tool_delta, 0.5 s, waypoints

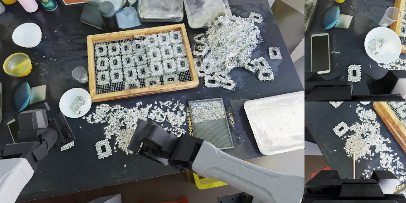R 24 716 76, -39 91 16, 37 0 93, 32. L -329 721 117, -21 88 43, 90 0 43, 73. Camera 763, -1 94 34, 100 1 0

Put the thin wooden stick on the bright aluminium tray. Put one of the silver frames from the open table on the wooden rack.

R486497521501498499499 L489500518500499501500
